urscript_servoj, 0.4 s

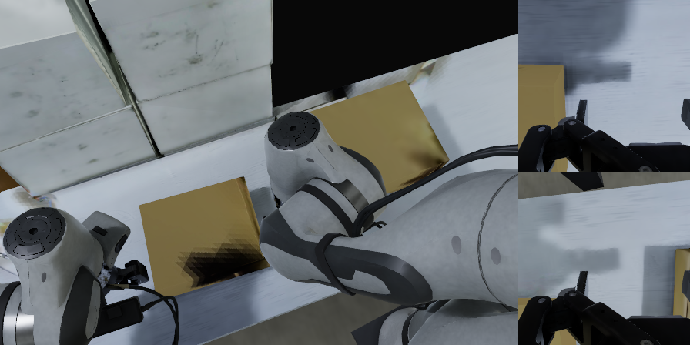R joints 9 -24 18 -167 10 133 30, 262 -188 118, -16 -7 -98, 20 98 -10, 87. L joints -17 -17 -5 -164 0 146 -14, 324 180 111, -1 4 -100, 12 99 4, 88. Camera 68 5 951, 39 -19 -90, -43 -90 0
servoj([0.1496, -0.4206, 0.3082, -2.9074, 0.1757, 2.3144, 0.5159]) # right
rq_move(2) # right
servoj([-0.3053, -0.2975, -0.0875, -2.8691, 0.0052, 2.5498, -0.2524]) # left
rq_move(0) # left

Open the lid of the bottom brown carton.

servoj([0.1422, -0.4058, 0.3182, -2.9117, 0.1678, 2.3361, 0.5227]) # right
rq_move(1) # right
servoj([-0.2992, -0.2867, -0.0865, -2.8728, 0.0147, 2.5684, -0.2536]) # left
